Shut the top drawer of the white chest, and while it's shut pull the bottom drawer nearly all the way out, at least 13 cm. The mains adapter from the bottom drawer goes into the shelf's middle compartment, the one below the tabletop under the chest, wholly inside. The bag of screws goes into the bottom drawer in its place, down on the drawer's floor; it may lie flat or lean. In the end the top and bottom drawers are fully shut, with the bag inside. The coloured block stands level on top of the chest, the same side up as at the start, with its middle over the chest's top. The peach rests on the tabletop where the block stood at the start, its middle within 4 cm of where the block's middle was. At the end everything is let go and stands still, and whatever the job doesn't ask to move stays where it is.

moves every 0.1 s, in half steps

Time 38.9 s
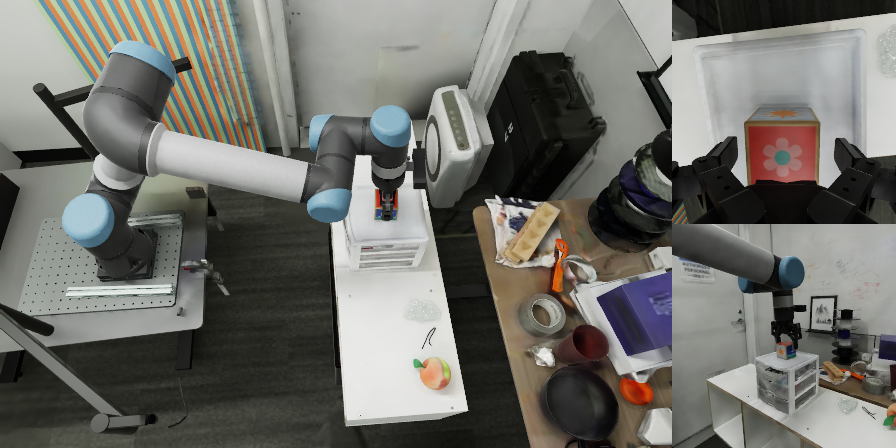C563 R528731383506600499495500400085

R504416482
R508418463
R517448416
R525478385
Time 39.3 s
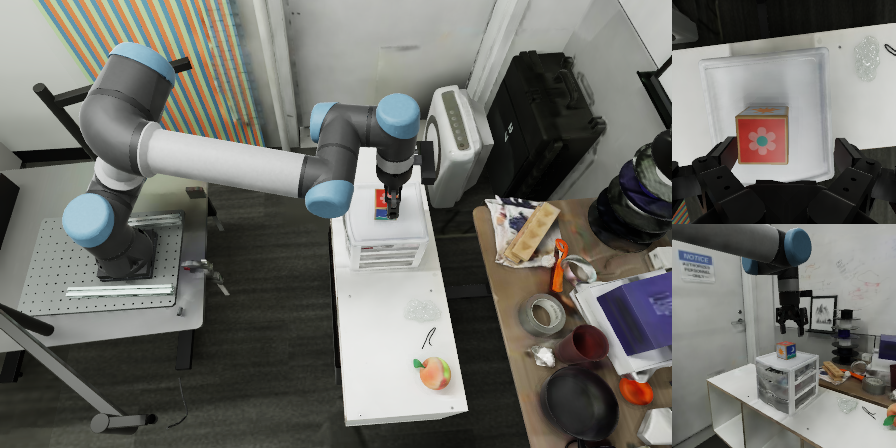C563 R530719374506600499495500400085

R529506361
R531508362
R531520362500500497500
R532528364501498496500
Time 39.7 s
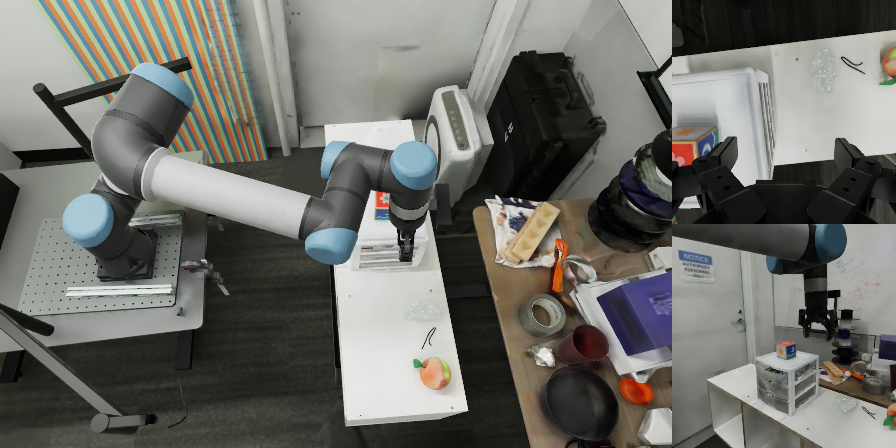C563 R536722349507600499495500400085

R531544368501498493500
R533550371500498492500
R534564376498498490500
R534572379500496489500
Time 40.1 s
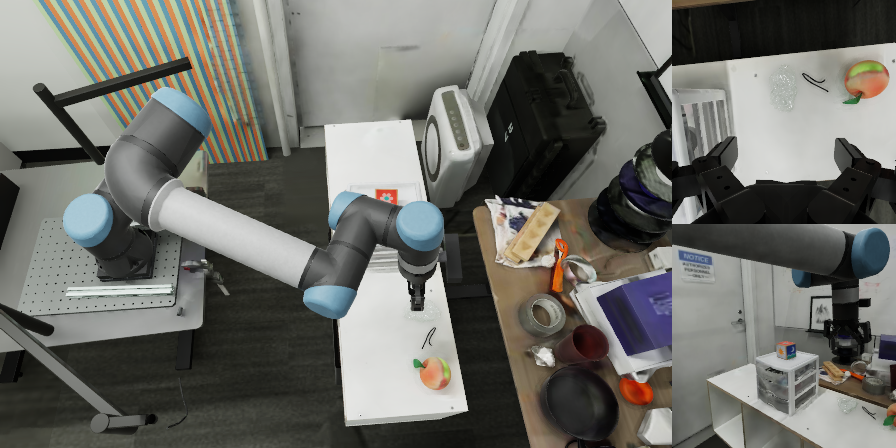C563 R541731326513599499497500400085

R531578385500494489500
R532580386501496487500
R532580386500496489500
R534580385501496487500
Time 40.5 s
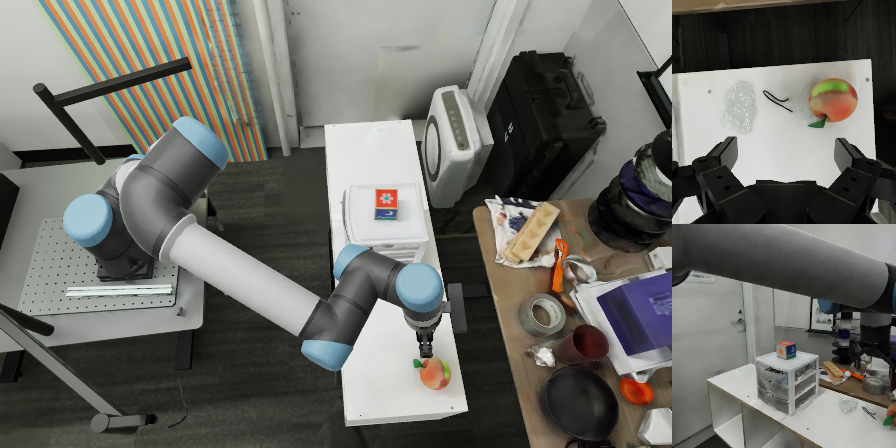C563 R547745306520598500500500400085

R534588393500496489500
R533596403500496489500
R529586433500498494500
R522574457
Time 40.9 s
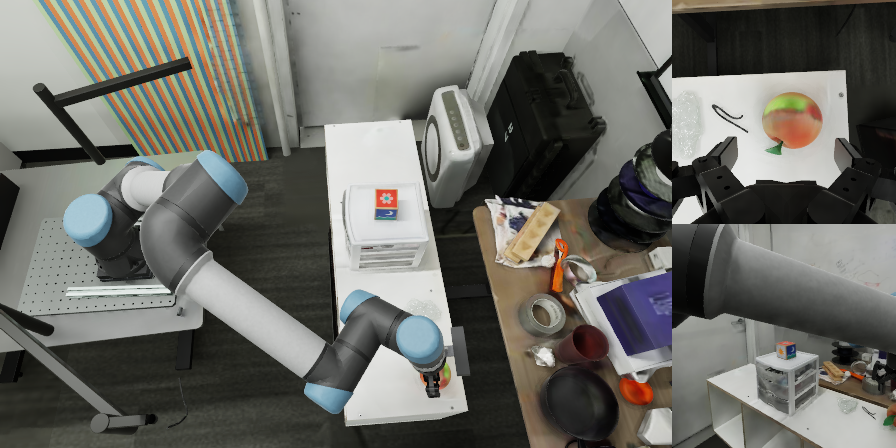C563 R553761291525597501502500400085

R512540481
R504520490
hold
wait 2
R506518500
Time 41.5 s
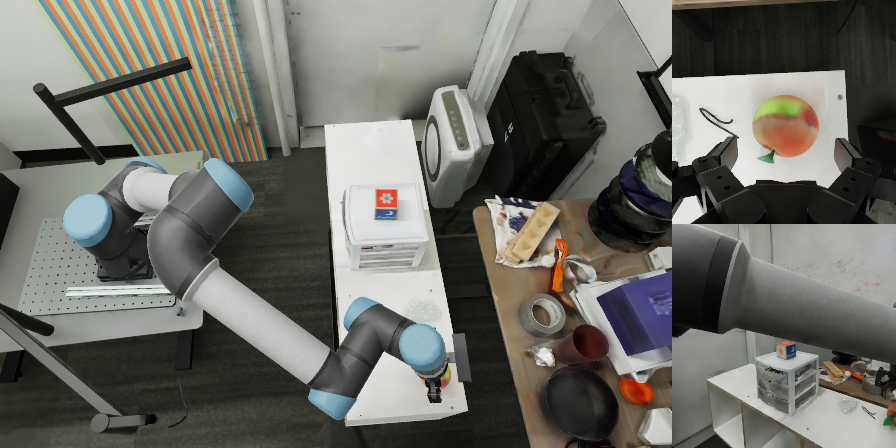C563 R554765289525597501502500400085

R513536501
R518552501
R520554503
R518550504
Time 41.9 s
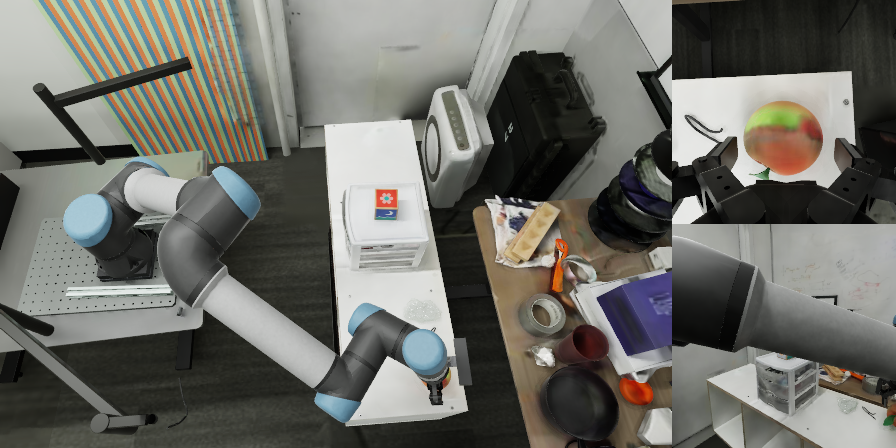C563 R557773289525597501501500400085

R517548505
R511534505
R506524506
R503510506
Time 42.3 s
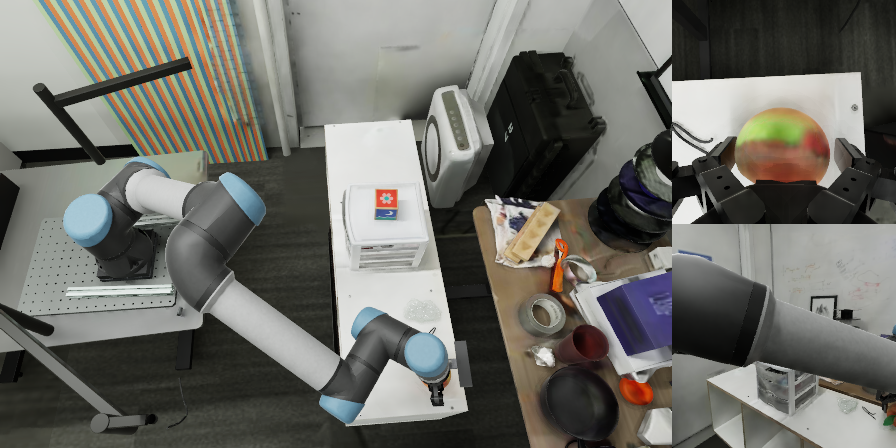C563 R558779289526597501501500400085

R501508504
R501504504500500500460
R500502506500500500460
R500498506500500500460
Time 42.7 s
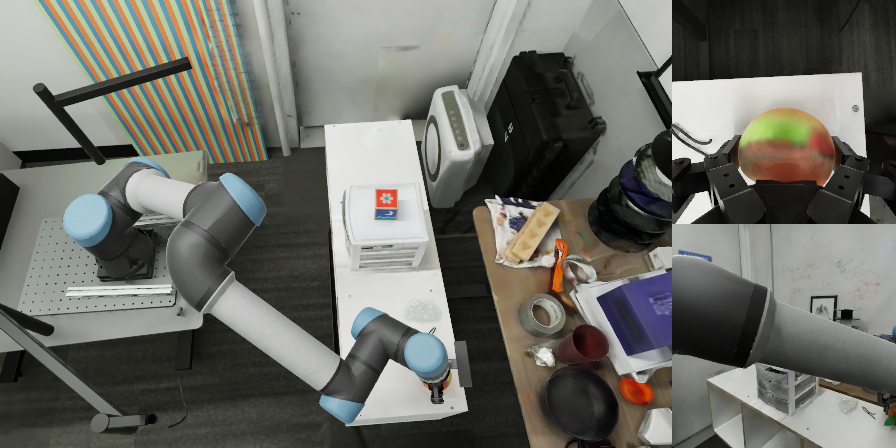C563 R558779289526597501501500400072

R500496506500500500460
R500498506500500500460
R500498506500500500460
R500498506
